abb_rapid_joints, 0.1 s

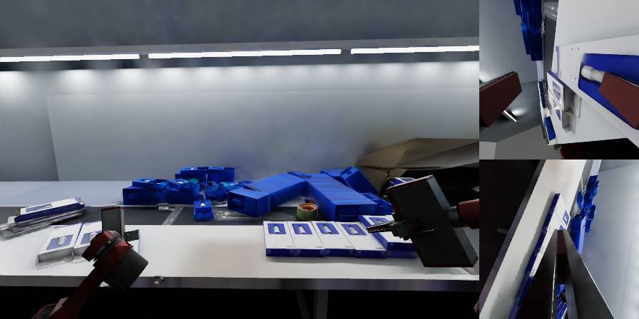R joints 165 -77 -73 -105 46 130 -100, 558 -314 176, 71 50 -50, 41 29 87, 0. L joints -134 -89 134 -109 29 105 42, 711 358 82, 85 33 -41, -38 -15 -91, 91. Torso joints 234. Base. Camera 70 0 432, 98 -1 -18, -1 -100 -1
T_ROB_R: MoveAbsJ [165.2,-77.2,-73.0,-105.4,45.7,130.3,-100.4], vmax, fine, tool0;
T_ROB_R: g_MoveTo 0.0;
T_ROB_L: MoveAbsJ [-133.6,-89.5,133.8,-108.8,28.7,105.3,42.2], vmax, fine, tool0;
T_ROB_L: g_MoveTo 90.6;
Set_torso [233.6];
Set_base [0.0,0.0,0.0];

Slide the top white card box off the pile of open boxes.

T_ROB_L: MoveAbsJ [-133.0,-89.8,134.7,-110.7,29.6,107.1,42.4], vmax, fine, tool0;
T_ROB_L: g_MoveTo 92.0;
